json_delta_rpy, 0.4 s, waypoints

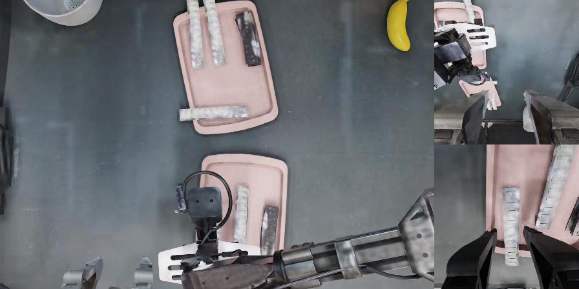R -156 21 25, 0 0 -100, 7 -100 0, 30. L -126 119 270, 27 1 -96, -1 100 1, 46. Camera -8 -11 854, 5 3 -100, 2 -100 -3

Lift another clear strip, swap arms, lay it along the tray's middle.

{"right": {"position": {"x": 0.1, "y": -3.4, "z": -5.6}, "rotation": {"roll": -0.5, "pitch": -0.2, "yaw": 0.1}, "grip": 0.47}, "left": {"position": {"x": 0.5, "y": 0.4, "z": -0.4}, "rotation": {"roll": -0.1, "pitch": 0.1, "yaw": -0.1}}}
